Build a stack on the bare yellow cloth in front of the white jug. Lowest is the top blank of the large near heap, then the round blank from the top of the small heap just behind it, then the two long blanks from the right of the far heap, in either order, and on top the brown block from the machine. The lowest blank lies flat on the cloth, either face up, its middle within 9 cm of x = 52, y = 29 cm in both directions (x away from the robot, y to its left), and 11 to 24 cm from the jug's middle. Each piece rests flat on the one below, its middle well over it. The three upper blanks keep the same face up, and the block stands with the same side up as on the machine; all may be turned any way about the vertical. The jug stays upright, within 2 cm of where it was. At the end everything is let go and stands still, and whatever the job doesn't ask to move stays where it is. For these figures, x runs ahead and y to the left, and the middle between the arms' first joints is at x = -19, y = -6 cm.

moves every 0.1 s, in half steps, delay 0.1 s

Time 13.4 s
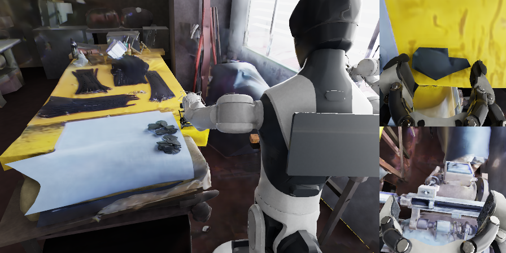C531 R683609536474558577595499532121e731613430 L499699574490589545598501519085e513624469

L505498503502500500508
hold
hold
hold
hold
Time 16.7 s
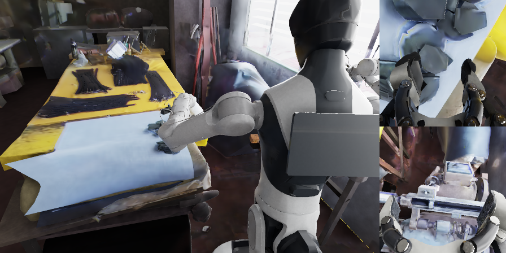C531 R683609536474558577595499532121e731613430 L477689536472591530574501567056e487630439

L493504491
L490504489500498500500
L490504489
L493502493
L495500497
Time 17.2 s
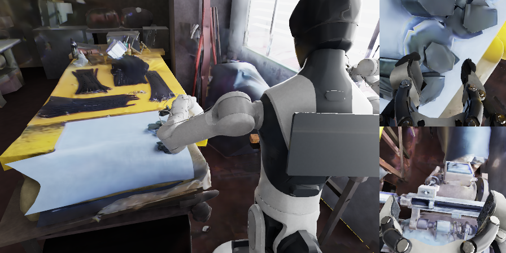C531 R683609536474558577595499532121e731613430 L476690534472591530574501568056e486630437

hold
L496498501
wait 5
L500512500
L500522500
L502530500
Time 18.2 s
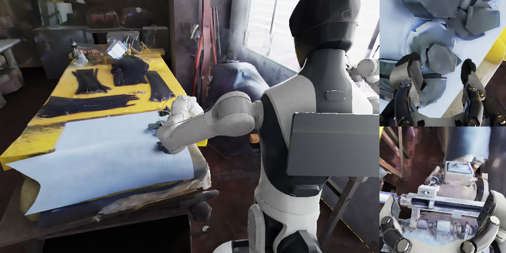C531 R683609536474558577595499532121e731613430 L475691534471591530573501568056e486631436

L504528499
L504520499
L504514499
L502510500e512514500
L502508498e512516500
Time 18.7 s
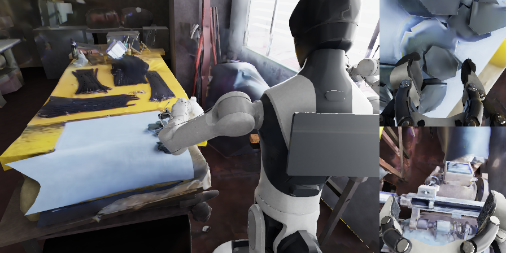C531 R683609536474558577595499532121e731613430 L475695534471591530574501568056e488633436

L504506497498498498479
L504506497498498500479
L504504499500500500487
L504502499500502500489
L504502499500500500489
